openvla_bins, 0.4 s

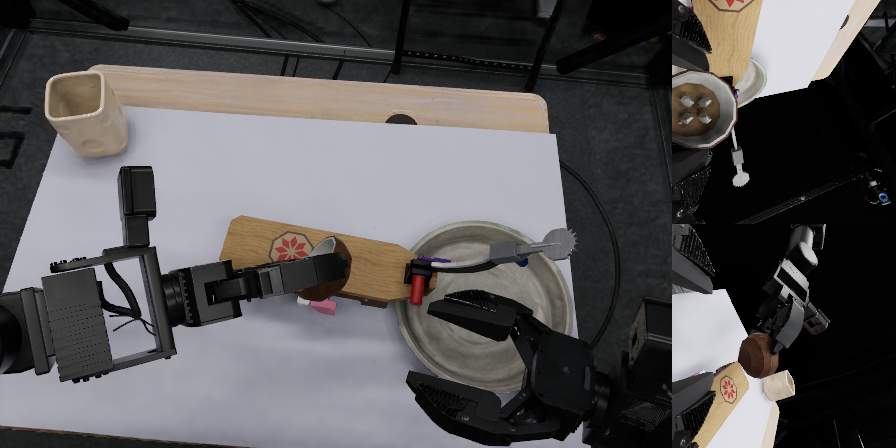R 78 114 537, -94 -27 23, 35 -65 68, 76. L -6 43 579, 88 -16 45, 44 -11 -89, 72. Camera 759, 0 -41 -91

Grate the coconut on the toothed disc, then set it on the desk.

110 123 130 123 131 129 255 126 137 120 125 144 130 95
